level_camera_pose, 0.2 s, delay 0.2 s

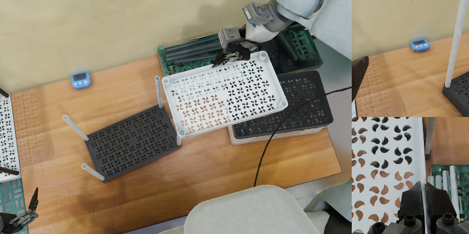R 108 877 437, -56 82 -16, -28 0 96, 4. L -415 918 107, 12 25 96, 99 -1 -12, 101. Camera 1208, 0 95 31, 100 0 0
R527719359444582484472500596004 L396729277512525596599499488101

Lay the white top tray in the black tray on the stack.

R554727366443582488478499597000
